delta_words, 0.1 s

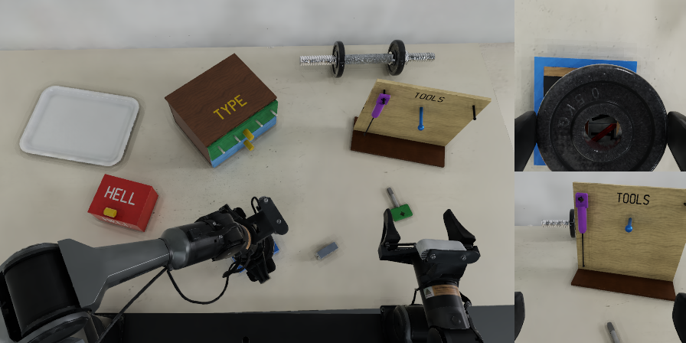R 298 677 191, 1 26 97, 100 -1 -1, 105. L -5 800 165, 22 97 13, 50 0 -86, 94. Camera 865, 0 92 38, 100 -1 0

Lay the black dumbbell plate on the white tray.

R right 0 L left 2 up 34 near 1 tipaway 0 close 12
